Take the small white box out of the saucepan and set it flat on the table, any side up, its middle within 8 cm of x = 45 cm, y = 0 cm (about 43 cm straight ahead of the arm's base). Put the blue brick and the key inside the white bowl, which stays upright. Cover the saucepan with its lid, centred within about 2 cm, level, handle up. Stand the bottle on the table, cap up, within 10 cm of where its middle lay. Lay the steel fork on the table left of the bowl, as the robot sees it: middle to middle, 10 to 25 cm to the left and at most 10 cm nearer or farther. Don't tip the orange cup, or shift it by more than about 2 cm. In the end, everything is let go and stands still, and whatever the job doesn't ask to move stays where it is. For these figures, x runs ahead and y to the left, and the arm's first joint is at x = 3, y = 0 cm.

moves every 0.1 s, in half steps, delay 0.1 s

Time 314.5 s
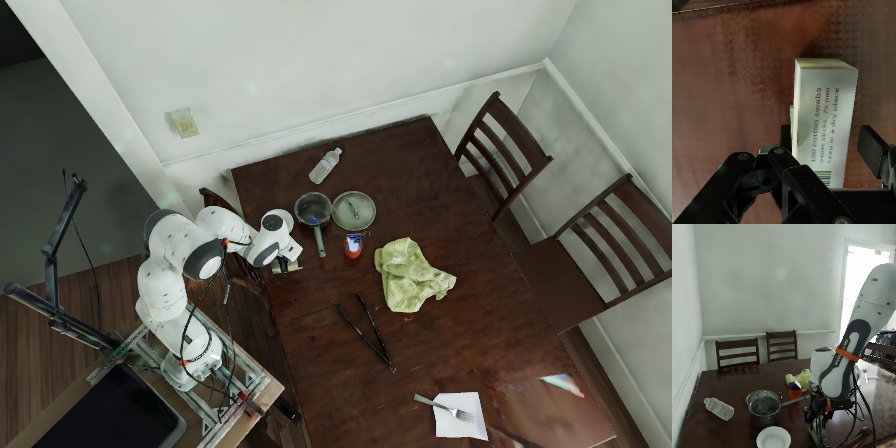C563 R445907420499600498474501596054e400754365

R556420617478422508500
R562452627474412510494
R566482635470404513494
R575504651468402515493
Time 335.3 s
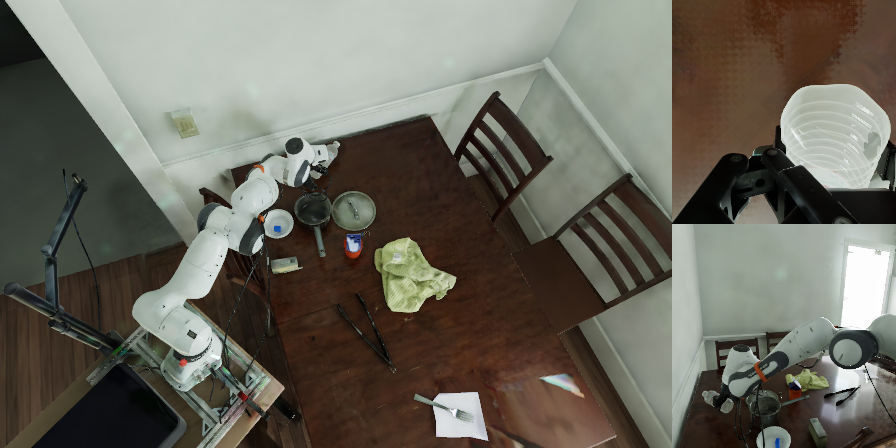C563 R475907527520592533417499555061e415809405

R485530472492500502490
R490534478494500500490
R496526488
R502514498
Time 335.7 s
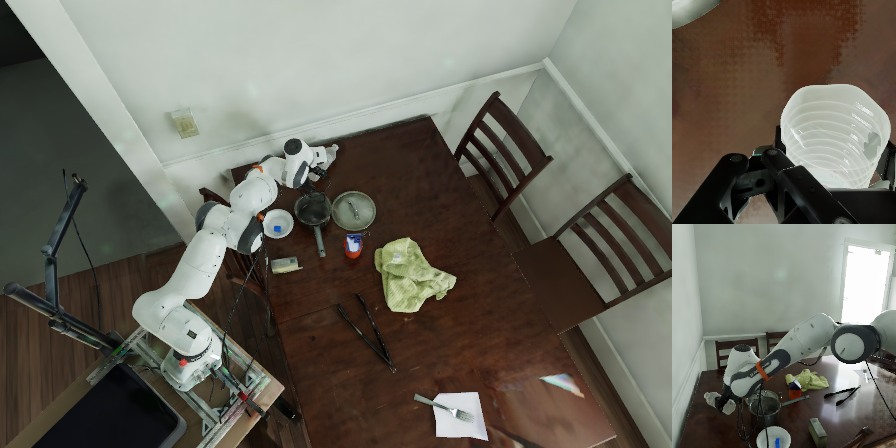C563 R473910523519593530417499555061e414807404

R504502504
R504496508
R502496508
R502496508
R502498508
R502498508
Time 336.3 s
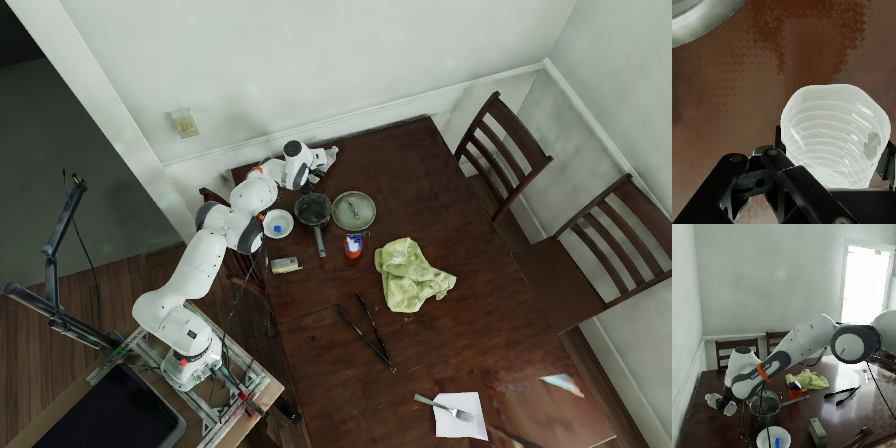C563 R473910523520593530417500555061e414807404

R502500506
R502502504
R502504502
R502506500
